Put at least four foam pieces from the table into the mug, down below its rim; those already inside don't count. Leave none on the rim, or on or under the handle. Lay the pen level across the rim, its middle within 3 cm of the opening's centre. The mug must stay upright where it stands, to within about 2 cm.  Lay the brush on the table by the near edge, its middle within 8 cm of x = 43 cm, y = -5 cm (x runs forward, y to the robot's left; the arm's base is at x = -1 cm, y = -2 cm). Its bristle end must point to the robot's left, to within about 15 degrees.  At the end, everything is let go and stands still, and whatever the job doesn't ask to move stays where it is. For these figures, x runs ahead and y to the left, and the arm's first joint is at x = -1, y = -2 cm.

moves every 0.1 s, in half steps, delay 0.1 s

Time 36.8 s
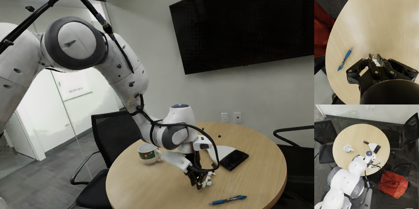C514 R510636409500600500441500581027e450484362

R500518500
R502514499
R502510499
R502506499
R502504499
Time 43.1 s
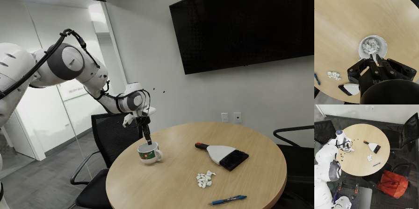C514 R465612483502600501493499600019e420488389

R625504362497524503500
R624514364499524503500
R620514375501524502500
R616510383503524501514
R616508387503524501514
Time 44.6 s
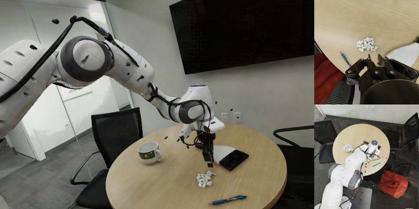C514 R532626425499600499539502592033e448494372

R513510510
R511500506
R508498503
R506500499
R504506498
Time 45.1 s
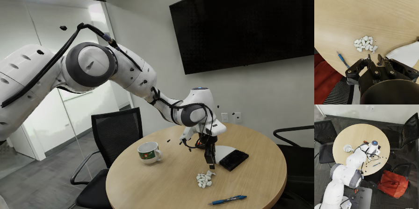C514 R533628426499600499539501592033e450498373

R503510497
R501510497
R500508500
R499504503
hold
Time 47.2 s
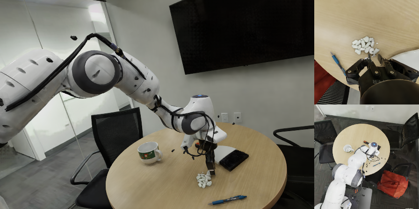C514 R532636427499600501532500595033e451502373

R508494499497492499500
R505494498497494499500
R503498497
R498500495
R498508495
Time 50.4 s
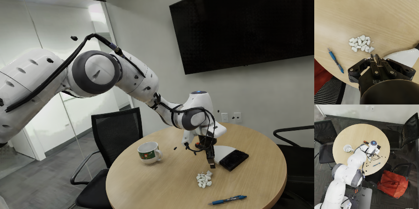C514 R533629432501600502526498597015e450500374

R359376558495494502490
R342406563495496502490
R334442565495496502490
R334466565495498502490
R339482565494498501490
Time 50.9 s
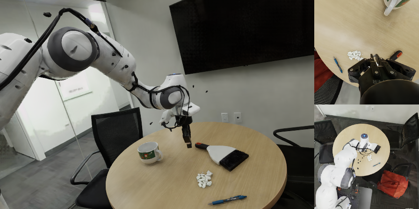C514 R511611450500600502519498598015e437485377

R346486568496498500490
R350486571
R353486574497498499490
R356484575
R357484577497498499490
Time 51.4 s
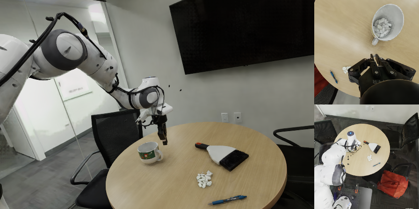C514 R483610468499600501514499599015e426483383

R370500573
R382518570497500497490
R423558547
R456592528
R486600513
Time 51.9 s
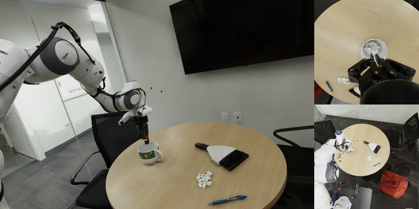C514 R459613482499600501511499599015e417486388

R505594507
R508560508
R508528508
R506506508
R505496507
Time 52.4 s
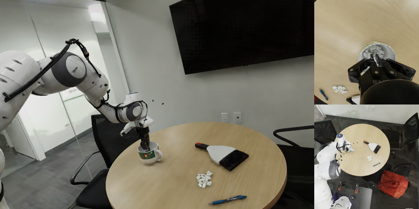C514 R458627482499600499511501599015e418495393

R502494505
hold
R502502499500502500514
R501508497500502500513
R501508497500500500513
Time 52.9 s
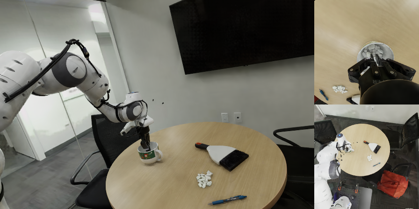C514 R458626483500600500512500599019e418495393

R499508498500500500505
R500506500
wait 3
R501476502
R500448500
R510406487
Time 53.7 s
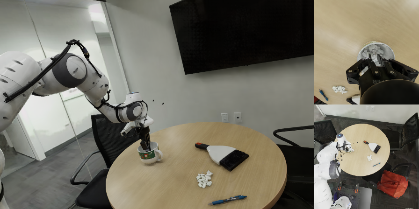C514 R458626484500600500512500599028e418495393

R515370469
R543388420496498502500
R565422375495494502500
R584464338495492502500
R590492322495490502500
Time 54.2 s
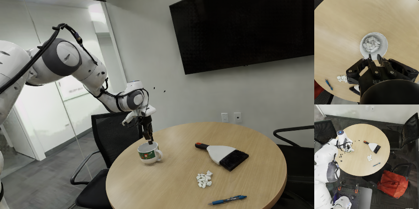C514 R468611479501600502513498599028e419485387

R587502326497490503500
R580502331499488503500
R577498339499488503500
R574494342501488502500
R576492346501490502505
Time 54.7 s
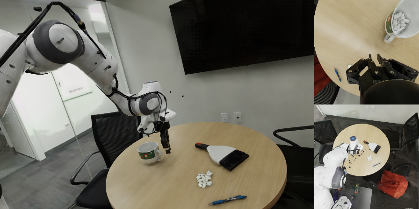C514 R490615450501600499509501600028e429478378

R575492349502490504505
R575494349502490504500
R577496352502490504500
R576496355503490503500
R577498359503490503500
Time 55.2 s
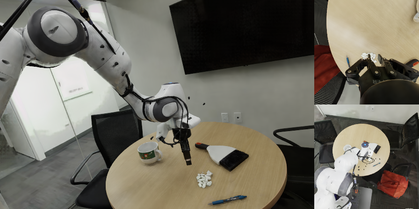C514 R510617422501600498505502600033e438476368

R576500361503490503500
R577506363503490503500
R571528379503490503500
R564552393503492503500
R545566430503492503500
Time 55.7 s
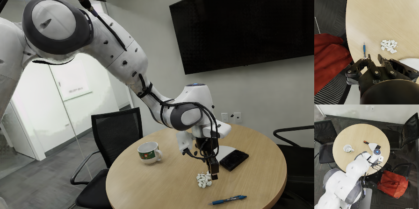C514 R528619395501600498500502600033e447477358

R529570463505494502500
R513552494505494502500
R502528510505496502500
R500510515505496502500
R499498513
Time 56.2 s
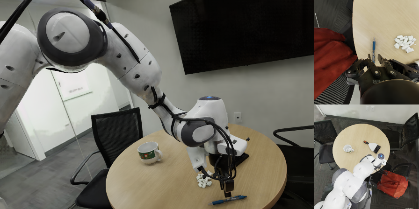C514 R533629386500600498498502600033e453483356

R498496510
R496496506
R495502502
R496506500
R496506500
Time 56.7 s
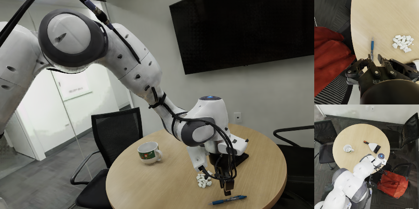C514 R533629388500600500497500600033e454484356

R496504500
R497504499
hold
hold
hold
hold
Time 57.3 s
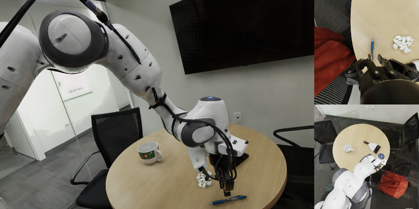C514 R533629388500600500497500600033e454484356

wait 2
R501524497
R503550497499496498500
R503548497
R505536498
R507518501
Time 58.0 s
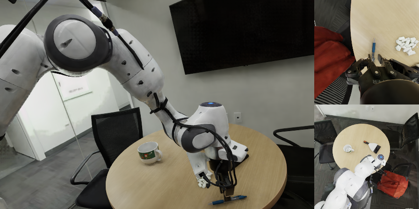C514 R532634387499600500496500600033e455486357

R510502502
R509496505
R505496502
hold
hold
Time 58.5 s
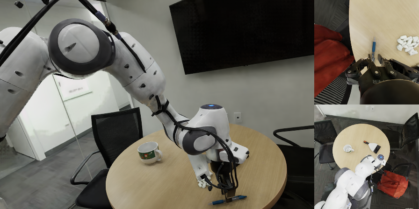C514 R533635387500600500495500600033e456488357

R499508498
R499516498
R499520498
R500522500
R503518501
R503516501
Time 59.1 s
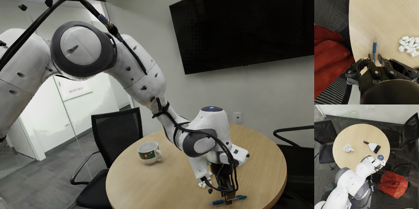C514 R533638387500600500495500600033e457489357

R503512501
R503508501
R503506501
R503504501
R503502501
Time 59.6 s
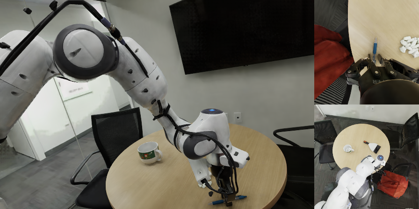C514 R533639387500600500495500600033e457491358

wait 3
R500500500500500500466
R500498500500500500466
R500498500500500500469
R500498500500500500480
R500498500500500500489
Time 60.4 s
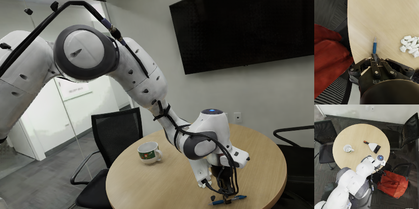C514 R533639387500600500495500600011e457491358

R500498500500500500489
R500498500500500500489
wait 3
R494472507501494502490
R489446514501488502490
R473402532501478502490
R454364544499470503490
R425348562497462503490
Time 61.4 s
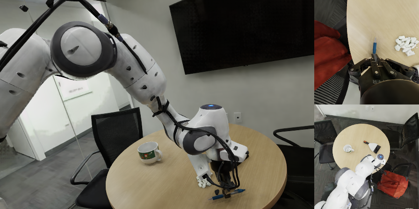C514 R534634391501600502489498599010e455488357

R400348575495456502490
R378374591493454503490
R366402599492454501490
R363438605492456501490
R363464606492456501490
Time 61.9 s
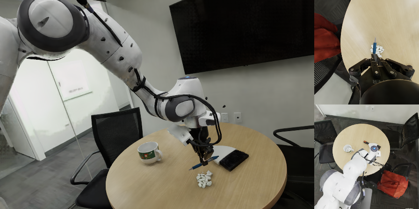C514 R520611413501600503462497593010e443473359

R368482607492458501490
R374492606492460501490
R379494608491462500490
R386494612493462499490
R391496618493462499490
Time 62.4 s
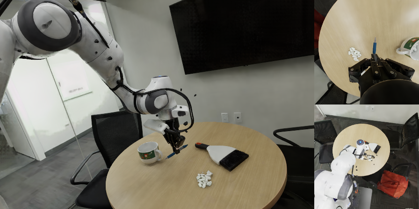C514 R495608438499600503439497579010e435471366

R395500623492462497490
R398506626492462497490
R402510629492464497490
R404512630492464497490
R407514631492464497490
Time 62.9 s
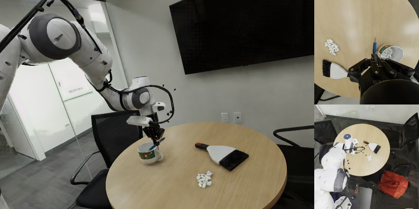C514 R472606464499600503421497562010e428475375

R425526612494468496490
R441538594494472496490
R469554558494482496490
R490564533494490496490
R504550514494494496490
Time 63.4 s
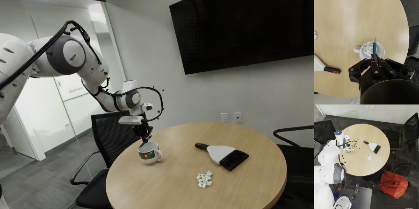C514 R457611482498600503412497548010e425484384

R510532507493496494490
R509514505495496493490
R508504503495498493490
R504500500495498493490
R503502497496498495490
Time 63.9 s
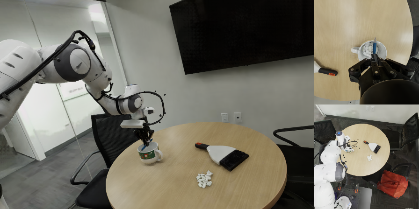C514 R458616484498600502412497547010e425489386

R502510495496498495490
R500516496
R501514497
R502510499
R503504501
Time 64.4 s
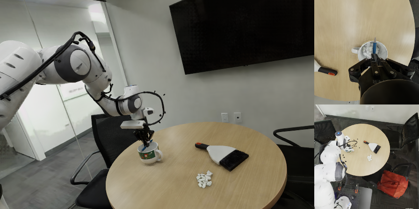C514 R458617483499600501411499545010e425489387

hold
hold
hold
hold
hold
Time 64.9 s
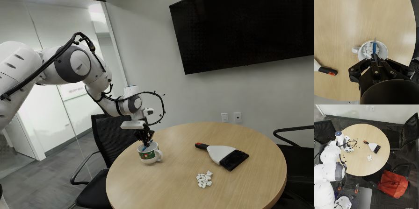C514 R458617484500600500411500545010e425490387

hold
hold
hold
R502502499498500501540
R502500499498500501540
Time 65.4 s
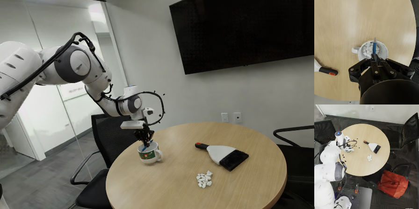C514 R458617484500600500411500546011e425490387

R502500499500500500540
R500500500500500500539
R498498501500500500529
R498498501500500500519
R498498501500500500510
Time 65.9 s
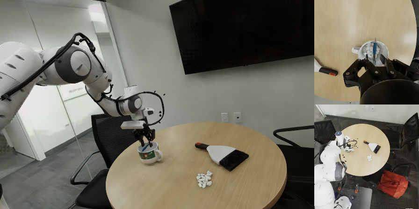C514 R458617483500600500411500546055e425490387

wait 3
R505474498
R514448496
R560444487504480494500
R602446474508460488500
R641466462509444485500
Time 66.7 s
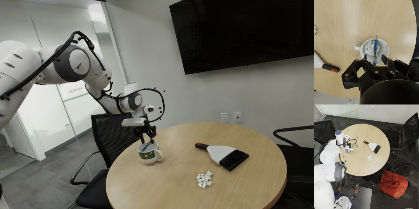C514 R462613484503600501409502542060e426489386

R662488456512438484500
R667504457512434484500
R665512462514432483500
R657518470515430485500
R654520478517430484500
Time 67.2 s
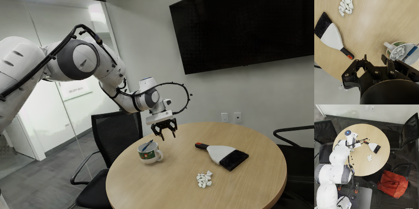C514 R495610476513599508401513507060e436489380

R657522485517428484500
R662524490519428483500
R650540503519430483500
R639556517519434483500
R603562531518446486500
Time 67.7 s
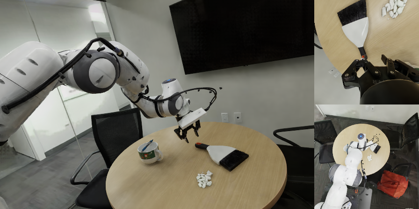C514 R524615469517596520409523466060e450499372

R575564541517458488500
R545542541516472491500
R526520539512482492500
R516500530511490495500
R513490525509494496500
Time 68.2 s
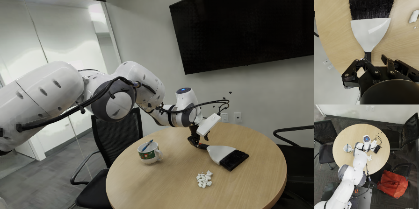C514 R534625471517595528419529449060e457515370

R511488519509494496500
R509490516507494497500
R506498513505496498500
R503506507
R502508504
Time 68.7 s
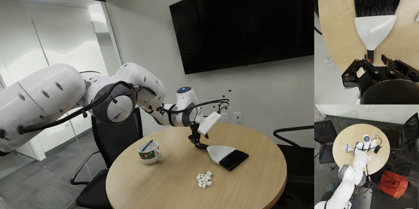C514 R536624474518594531421532448060e457516370

R502506504
hold
hold
hold
hold
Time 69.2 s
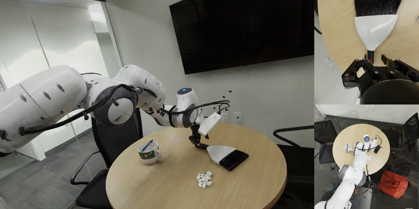C514 R536625474518593531421532448060e457518371

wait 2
R505518507502498499500
R512534512503496497500
R516544517505494496500
R519550522505494496500
R513536520505496496500
